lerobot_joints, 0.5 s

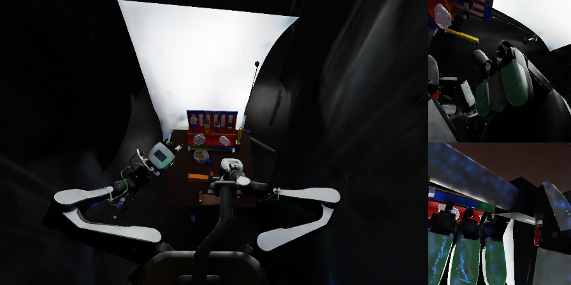R joints -11 -54 23 -67 -63 39, 322 -58 126, -3 81 -59, -98 9 17, 29, tips 46 99 68, 47 45 73, 21 76 6, 35 74 -11, 48 72 -25. L joints 49 -32 41 10 -68 72, 412 154 225, 33 -62 -71, 48 -54 69, 46, tips 30 -106 75, 31 -34 77, 20 -73 13, 36 -71 1, 49 -73 -16. Camera -101 -20 1123, 54 0 -84, 0 -100 1
{"right_j1.pos": -10.5, "right_j2.pos": -54.0, "right_j3.pos": 23.1, "right_j4.pos": -66.8, "right_j5.pos": -62.7, "right_j6.pos": 39.4, "right_grip.pos": 30, "right_thumb_x.pos": 46.1, "right_thumb_y.pos": 98.6, "right_thumb_z.pos": 68.0, "right_index_x.pos": 47.4, "right_index_y.pos": 45.1, "right_index_z.pos": 72.7, "right_middle_x.pos": 21.5, "right_middle_y.pos": 76.0, "right_middle_z.pos": 5.6, "right_ring_x.pos": 34.6, "right_ring_y.pos": 73.5, "right_ring_z.pos": -10.5, "right_little_x.pos": 48.1, "right_little_y.pos": 72.5, "right_little_z.pos": -25.0, "left_j1.pos": 48.6, "left_j2.pos": -31.8, "left_j3.pos": 41.5, "left_j4.pos": 9.5, "left_j5.pos": -68.3, "left_j6.pos": 72.4, "left_grip.pos": 47, "left_thumb_x.pos": 29.6, "left_thumb_y.pos": -106.4, "left_thumb_z.pos": 74.9, "left_index_x.pos": 31.2, "left_index_y.pos": -33.8, "left_index_z.pos": 77.3, "left_middle_x.pos": 19.9, "left_middle_y.pos": -73.0, "left_middle_z.pos": 13.4, "left_ring_x.pos": 35.8, "left_ring_y.pos": -71.5, "left_ring_z.pos": 1.3, "left_little_x.pos": 48.9, "left_little_y.pos": -72.9, "left_little_z.pos": -15.8}

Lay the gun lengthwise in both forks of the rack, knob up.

{"right_j1.pos": -21.4, "right_j2.pos": -56.0, "right_j3.pos": 14.5, "right_j4.pos": -84.2, "right_j5.pos": -68.1, "right_j6.pos": 47.1, "right_grip.pos": 0, "right_thumb_x.pos": 46.1, "right_thumb_y.pos": 98.7, "right_thumb_z.pos": 68.0, "right_index_x.pos": 47.4, "right_index_y.pos": 45.1, "right_index_z.pos": 72.7, "right_middle_x.pos": 21.5, "right_middle_y.pos": 76.0, "right_middle_z.pos": 5.6, "right_ring_x.pos": 34.6, "right_ring_y.pos": 73.5, "right_ring_z.pos": -10.5, "right_little_x.pos": 48.1, "right_little_y.pos": 72.5, "right_little_z.pos": -25.0, "left_j1.pos": 48.6, "left_j2.pos": -31.8, "left_j3.pos": 41.5, "left_j4.pos": 9.5, "left_j5.pos": -68.3, "left_j6.pos": 72.4, "left_grip.pos": 54, "left_thumb_x.pos": 29.6, "left_thumb_y.pos": -106.3, "left_thumb_z.pos": 74.9, "left_index_x.pos": 31.3, "left_index_y.pos": -34.3, "left_index_z.pos": 77.2, "left_middle_x.pos": 19.9, "left_middle_y.pos": -73.0, "left_middle_z.pos": 13.4, "left_ring_x.pos": 35.8, "left_ring_y.pos": -71.5, "left_ring_z.pos": 1.3, "left_little_x.pos": 48.9, "left_little_y.pos": -72.9, "left_little_z.pos": -15.8}
